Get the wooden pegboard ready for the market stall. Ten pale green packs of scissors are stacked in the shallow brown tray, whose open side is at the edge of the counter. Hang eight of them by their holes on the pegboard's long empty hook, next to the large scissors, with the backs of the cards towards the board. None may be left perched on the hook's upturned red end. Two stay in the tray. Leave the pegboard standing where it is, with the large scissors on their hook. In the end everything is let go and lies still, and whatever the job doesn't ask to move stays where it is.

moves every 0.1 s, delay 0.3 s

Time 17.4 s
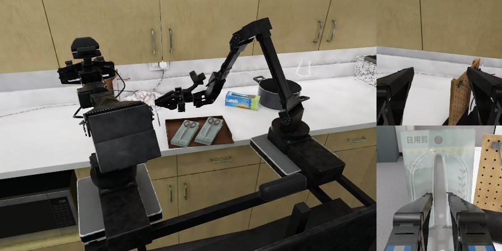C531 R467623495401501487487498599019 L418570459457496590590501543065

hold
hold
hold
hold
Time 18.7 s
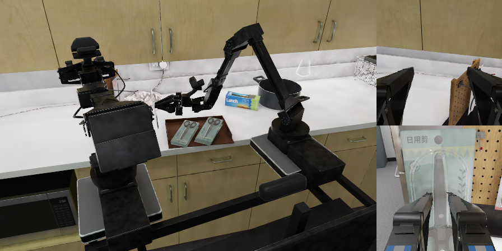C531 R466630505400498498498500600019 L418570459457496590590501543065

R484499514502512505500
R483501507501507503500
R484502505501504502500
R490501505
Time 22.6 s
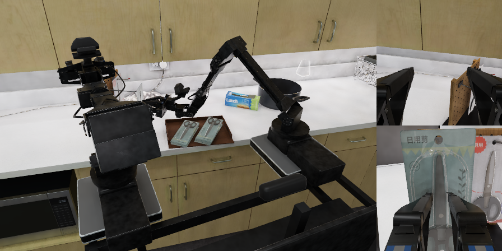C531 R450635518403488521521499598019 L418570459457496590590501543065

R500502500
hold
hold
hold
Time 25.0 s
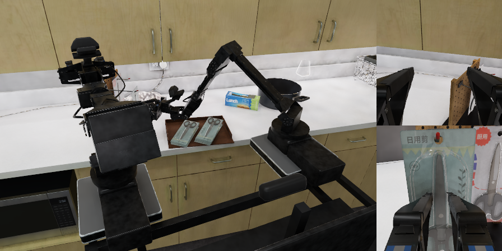C531 R443638520403489521521500598019 L418570459457496590590501543065

R477498504
R486498503
R488497503
R489497503
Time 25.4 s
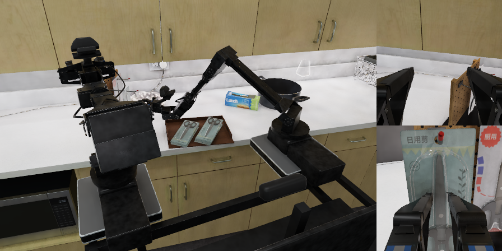C531 R434639521403489521521500598019 L418570459457496590590501543065

R489497503
R490497501
R490497501
R490498501
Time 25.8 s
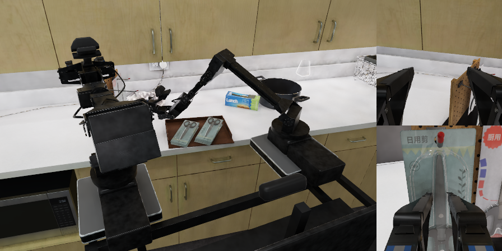C531 R430639522403489521521500598019 L418570459457496590590501543065

R491498502
R493497501
R497498501
R498498499
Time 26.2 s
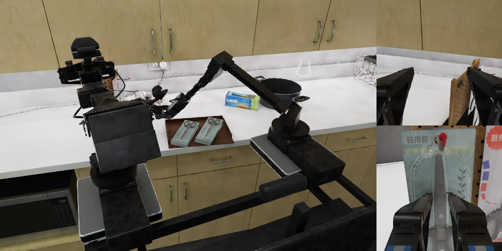C531 R426639522403489521521500598019 L418570459457496590590501543065

R499498500
R499498500
R499498500
R499497500
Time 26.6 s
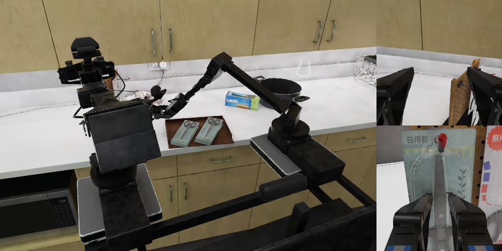C531 R425639522403489521521500598019 L418570459457496590590501543065

R499498500
R499498500
R499498499
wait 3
R501498501
hold
hold
R500498501
hold
R500500500500500500514
R500500500500500500514
R509501499500500500510
R518502498
R531502498502498497500
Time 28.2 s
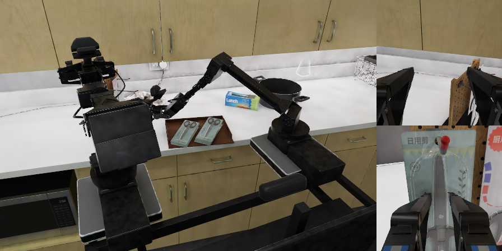C531 R425639522403489521521500598026 L418570459457496590590501543065

R539497500504496495500
R539496503505497495500
R538499505507495491500
R535501500510491487500
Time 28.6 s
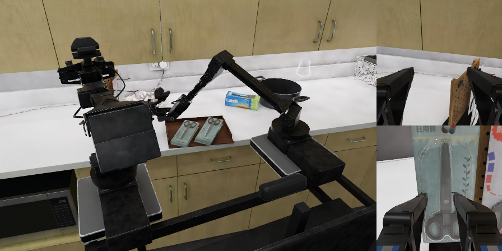C531 R429641519402491519519500598031 L418570459457496590590501543065

R535503500511489484500
R536505501511489482500
R537508503511489482500
R537509502510489482500
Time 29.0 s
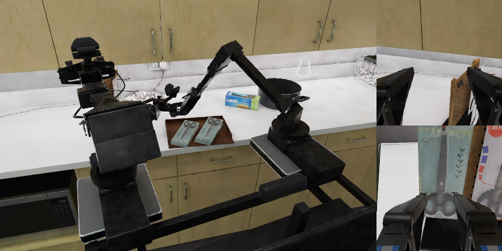C531 R443642519400502510509490599031 L418570459457496590590501543065

R536510502510489482500
R536511503510489482500
R536512503510489483500
R537514503510489483500
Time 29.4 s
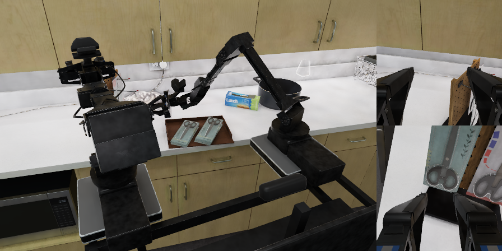C531 R454644520402522497492477597031 L418570459457496590590501543065

R536514503510489482500
R535514504510489482500
R533515504510489482500
R533514505510489483500
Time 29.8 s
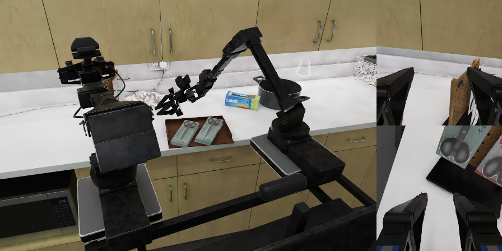C531 R464647520409539488475469592031 L418570459457496590590501543065

R531514506511489483500
R529513508511489483500
R528513509512489483500
R527514510512489483500
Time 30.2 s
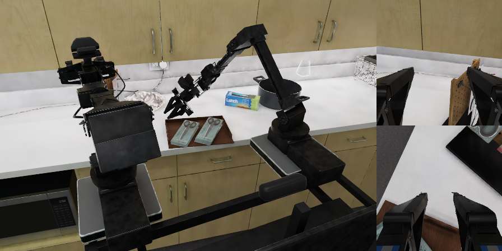C531 R476654521423561481453467582031 L418570459457496590590501543065

R525514510512489484500
R523514509511489484500
R521515508511489483500
R518515507512488483500
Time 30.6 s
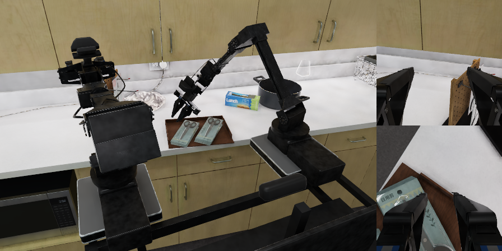C531 R486659522440578479435469570031 L418570459457496590590501543065

R515516505512488483500
R514519504511488483500
R509515502507492489500
R508517502506492490500
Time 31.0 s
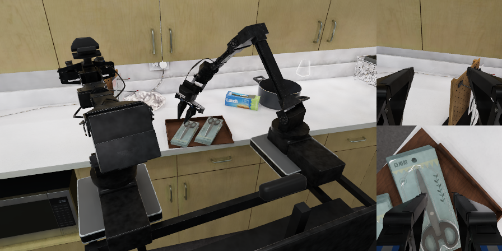C531 R492663524457589483423474558031 L418570459457496590590501543065

R507517503506493489500
R507518502506493489500
R505516500505493490500
R504515500505493491500
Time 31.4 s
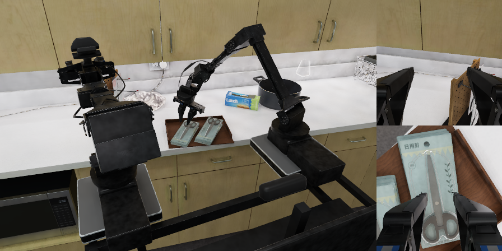C531 R496667525474596489413482546031 L418570459457496590590501543065

R505515500504494491500
R503512499503496494500
R503513499502496495500
R502513500502496495500
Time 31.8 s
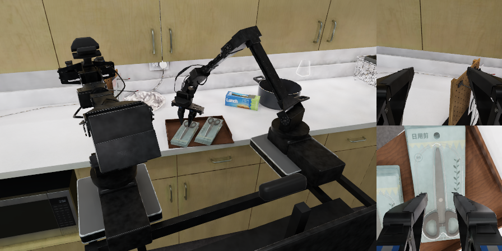C531 R497670526484599493409488539031 L418570459457496590590501543065

R502512500501498496500
R502509499
R501506500
R502507499
